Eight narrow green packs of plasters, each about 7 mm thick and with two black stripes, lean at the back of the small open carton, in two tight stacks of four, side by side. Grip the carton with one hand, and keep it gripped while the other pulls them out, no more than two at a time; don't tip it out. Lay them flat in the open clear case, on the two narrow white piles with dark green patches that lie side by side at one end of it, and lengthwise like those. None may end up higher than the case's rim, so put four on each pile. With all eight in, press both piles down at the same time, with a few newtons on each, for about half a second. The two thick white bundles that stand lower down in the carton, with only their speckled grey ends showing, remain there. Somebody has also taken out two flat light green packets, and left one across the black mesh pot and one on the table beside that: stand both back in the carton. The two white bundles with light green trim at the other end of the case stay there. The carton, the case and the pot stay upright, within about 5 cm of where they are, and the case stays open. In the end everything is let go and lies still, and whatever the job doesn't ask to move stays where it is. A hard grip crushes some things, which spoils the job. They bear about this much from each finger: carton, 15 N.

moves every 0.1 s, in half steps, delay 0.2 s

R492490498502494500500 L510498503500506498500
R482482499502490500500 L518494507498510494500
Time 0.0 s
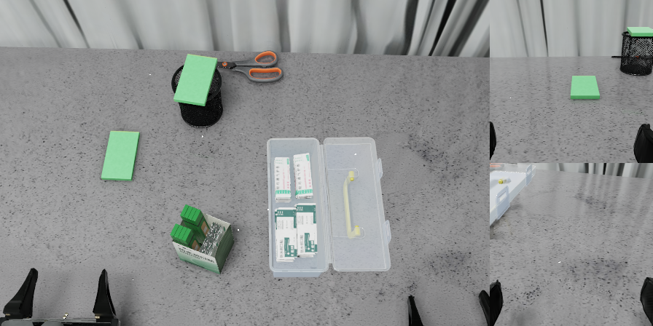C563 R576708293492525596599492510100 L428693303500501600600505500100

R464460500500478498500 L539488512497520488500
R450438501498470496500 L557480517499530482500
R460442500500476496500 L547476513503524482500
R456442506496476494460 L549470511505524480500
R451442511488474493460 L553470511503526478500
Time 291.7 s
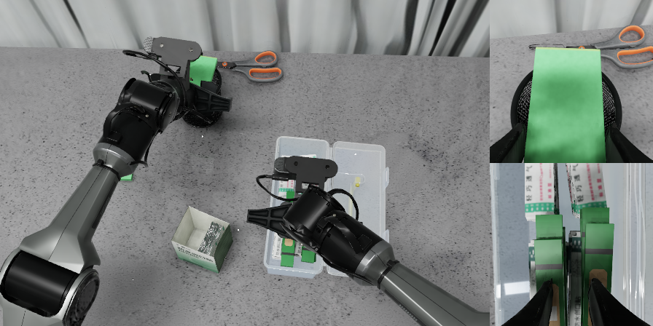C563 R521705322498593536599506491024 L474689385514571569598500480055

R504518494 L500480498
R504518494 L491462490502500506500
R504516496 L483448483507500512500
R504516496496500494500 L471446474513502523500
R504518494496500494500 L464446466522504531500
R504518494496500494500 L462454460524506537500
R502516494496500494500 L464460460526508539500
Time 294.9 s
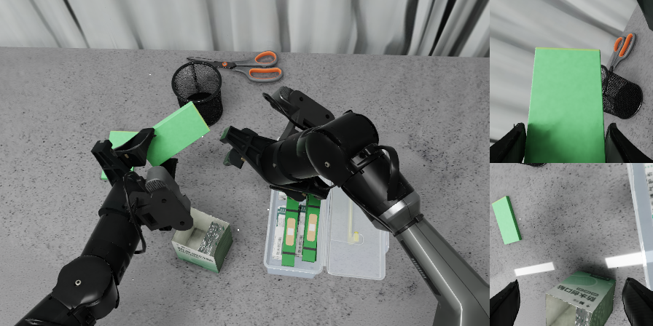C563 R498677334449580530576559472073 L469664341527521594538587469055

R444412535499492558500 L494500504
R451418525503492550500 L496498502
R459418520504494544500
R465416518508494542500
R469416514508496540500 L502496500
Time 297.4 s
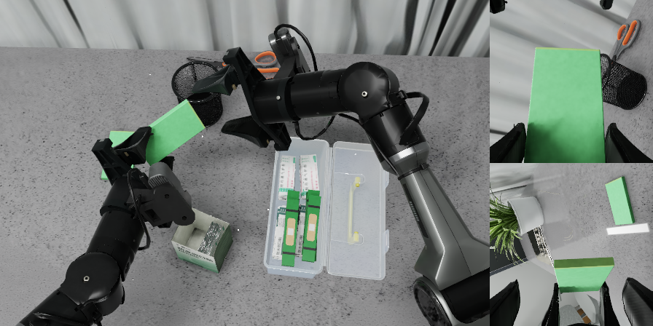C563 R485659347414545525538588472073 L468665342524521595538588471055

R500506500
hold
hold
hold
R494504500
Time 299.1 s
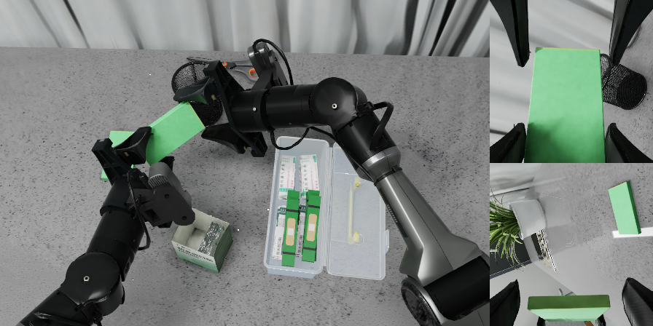C563 R477667350413541527535590473073 L468665342524521595538588471055

R492498496
R494498496500498500495
R498502496498498500495
R500502498498498500490
R500502498498498500490
R500502498498498500490
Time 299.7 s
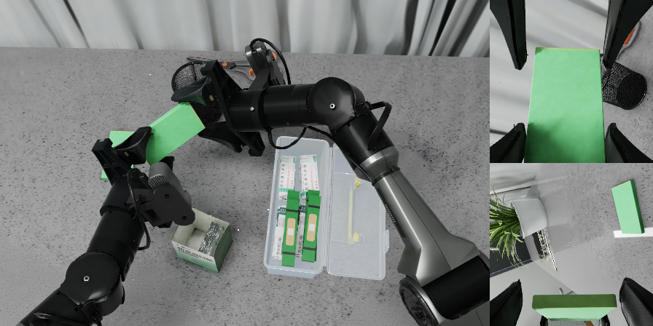C563 R476667350413541527534590474066 L468665342524521595538588471055

R500500498500500500490
R500500498500500500490
R500500498500500500490
R502500498500500500495
R500500500500500500495
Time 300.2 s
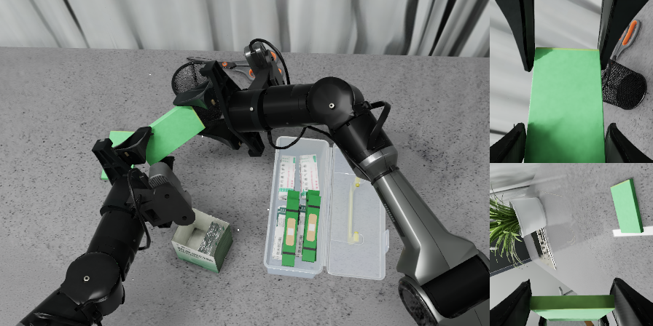C563 R476667350413541526535590474056 L468665342524522595538588471055

R500500500500500500495 L498500500500500500520
R500500498500500500505 L498500500500500500520
L495498490500500500511
L491498480
L482494459
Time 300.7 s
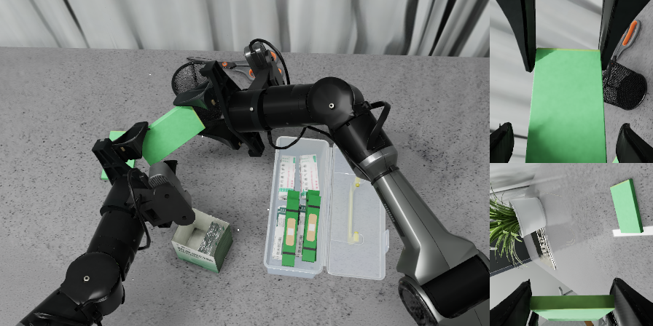C563 R476668350413541526535590474056 L468665342524521595538588471074

R500496500 L473496441
R500500496504498496500 L473500443
R501506490508498492500 L477506451
R507508484517494483500 L488510471
R513510479527492477500 L497512484
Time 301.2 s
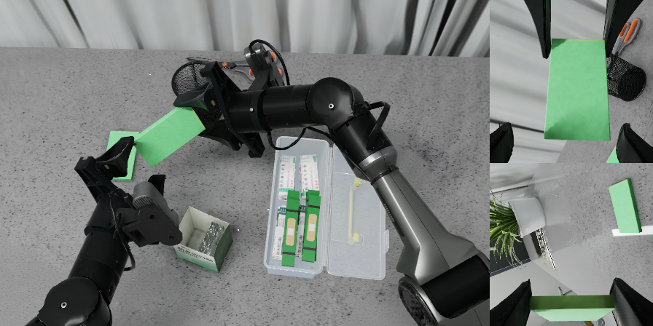C563 R476668350413542526535590474056 L464662333523520595539588472074

R521502485537490474500 L502514494
R527496488541490474500 L506514498
R530490494545490474500 L502518504492500496500
R528488496547490475500 L497524510485496491500
R524486499547488475500 L489530519477488481500
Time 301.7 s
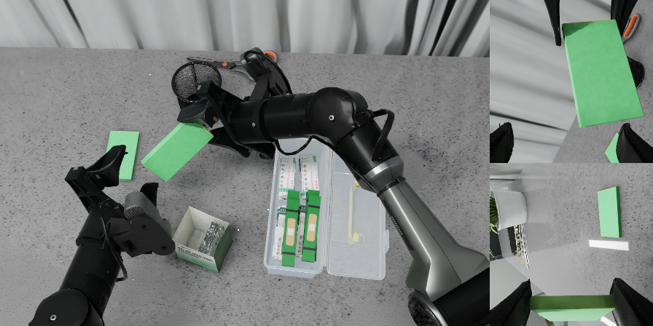C563 R480668345418549528550586496056 L462662331522521595539588472074

R520486499547488475500 L485532527473484475500
R516486499547488475500 L486532531470482472500
R514486499547488475500 L484534531470480470500
R510486497549486475500 L486534531472478467500
R508486498549486475500 L486536531472478467500
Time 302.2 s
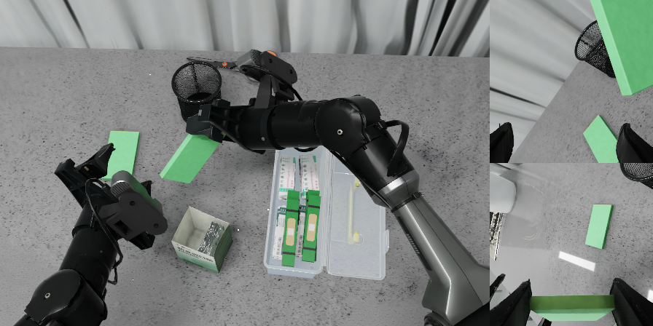C563 R484664343421552533560576524056 L456667335513534593555576465074

R504488494547484475500 L486536531474478467500
R502490492547484475500 L488534531476480467500
R499494488545484474500 L488534531478478465500
R497496486545482474500 L490534533478478463500
R495500480545480474500 L490534537480478463500
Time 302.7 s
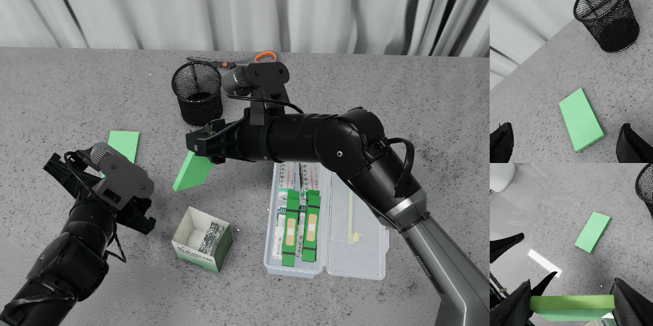C563 R485661338423553536564556553056 L449676341502551586576555465074

R495504476545480474500 L492534538482478463500
R490512468543478474500 L492534540484478463500
R488518465541476472500 L490534543486476461500
R488524463535476474500 L490530543488478463500
R490528466531480476500 L494524542492482466500
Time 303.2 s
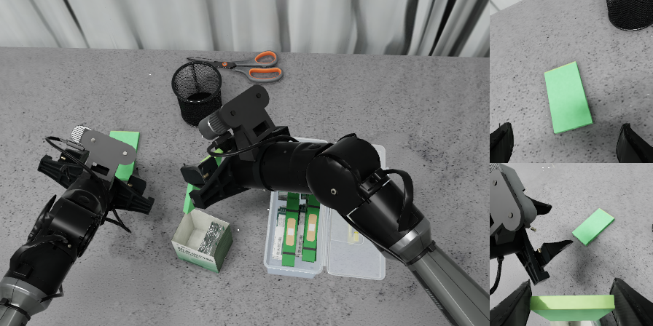C563 R483660328426557534557527578056 L442688347498569572592529475074

R491528474525484481500 L498516538496484472500
R492520494519492487500 L502502532503490478500
R496516502517492489500 L502498530505490480500
R498514504518492491500 L502496530507490480500
R500516504516492491500 L500496532507490482500
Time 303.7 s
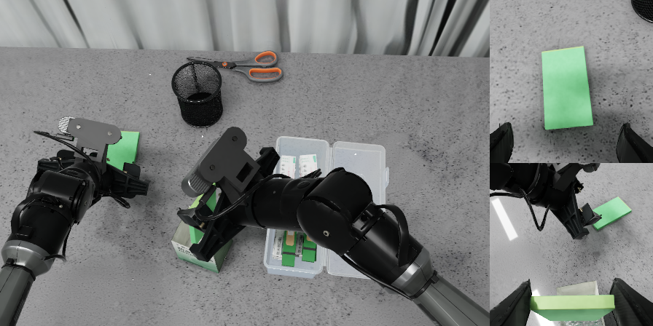C563 R482663318427562530546512588056 L439696351499577564598514485074

R498516504514492491500 L502494530507492484500
R496516508512494491500 L502492530509492483500
R496516508510494493500 L503488526509494485500
R501512510508494494500 L503488526509492485500
R505508512508492496500 L502486528509492485500
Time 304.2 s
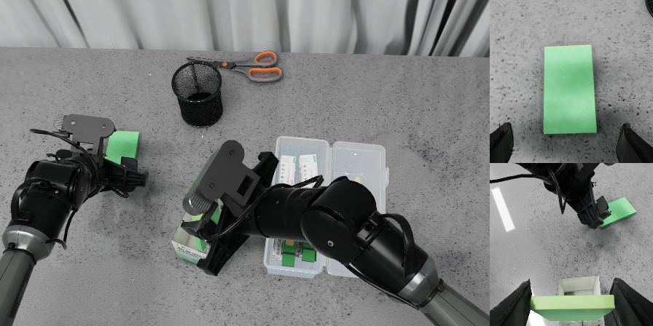C563 R483663316427562528540506591056 L437699353500580560599508490074

R505508514506494496500 L501484526509492487500
R503510520506498496500 L505480522511494489500
R501514524504502496500 L507478518513496489500
R499514526504504496500 L507476518514496491500
R500514528504506498500 L507476518514498491500
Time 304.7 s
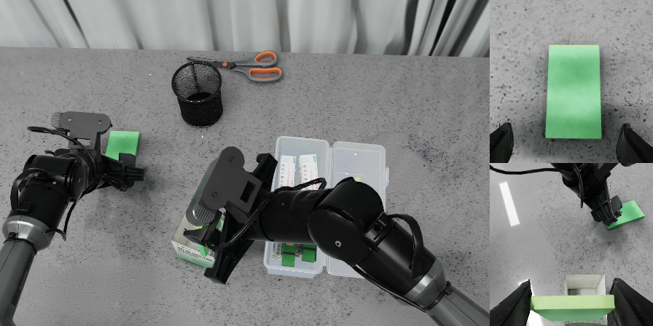C563 R483662313426562524533503594056 L435701355500581558600505493074

R500514528504506498500 L509476518516498491500
R497514524502506498500 L507478518514498491500
R497512520 L505480514512500495500
R499510514 L502488506506500498500
R500502508 L502492502
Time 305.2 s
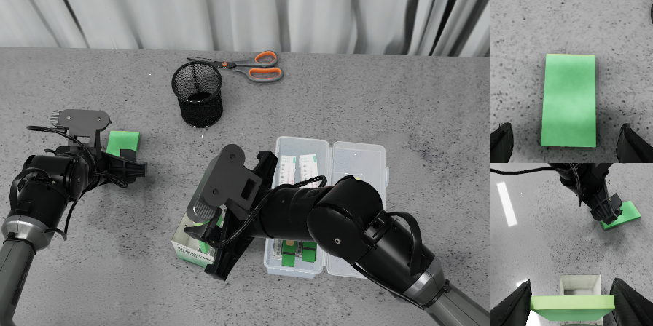C563 R483663315427563526535502594056 L436699357502579561600501495074

R500498504 L500496500
hold
hold
hold
hold
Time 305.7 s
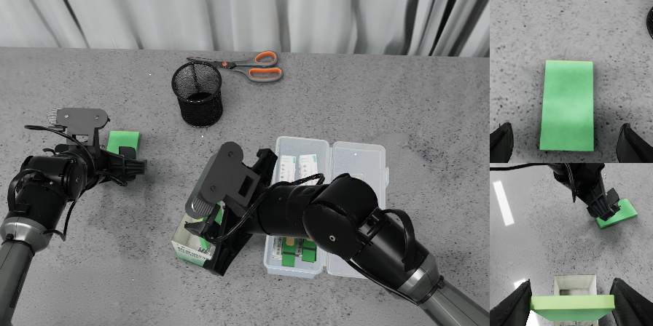C563 R483664316427563526536502593056 L437698357502578563600501495074

R492500504498498502500 L500508502
R483502511494498502500 L502516504502500500500
R465506524486498507500 L502538508504502500500
R452512531481496511500 L503556512506502500500
R453520527481494511500 L503566514
R461524520482494509500 L503568514504500500500
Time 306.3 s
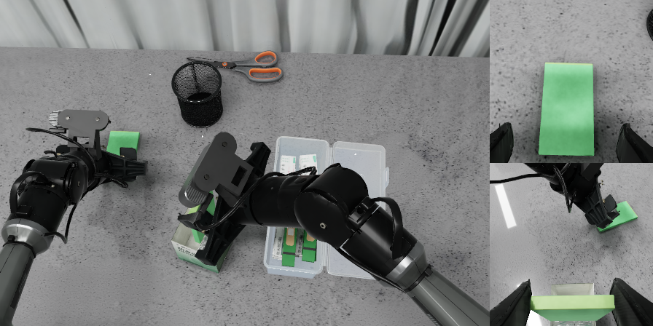C563 R480665320426562525537506593056 L437700358503576565600501495074

R478522507490494507500 L503558512
R490516501494494504500 L502548508
R498512494500494504500 L500534506
R500516492502496502500 L500526504
R495526486504496500500 L500518502
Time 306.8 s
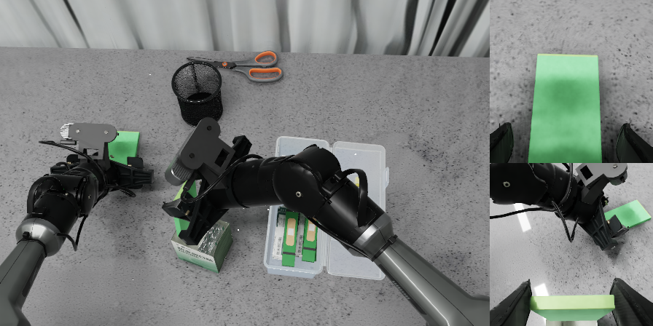C563 R474672326423561519535515592056 L437711360503574567600501495074

R493538476506496496500 L500514500
R488554469508494492500 L500512498
R486570463507492488500 L500512498
R490592460505492484500 L500510498
R494612462501492482500 L500506498
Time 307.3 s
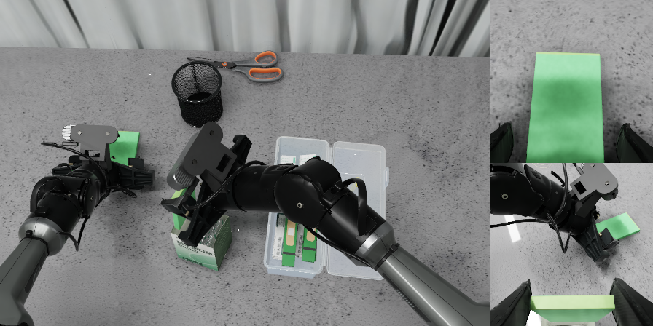C563 R473672327421555528537506593056 L437712360503574567600501495074

R496624462493492478500 L502502500500502500495
R498636460487492475500 L502500500500502500495
R500634454477490475500 L502500500500502500490
R499628448473490475500 L500500500500500500490
R503624450471488474500 L500500500500500500490
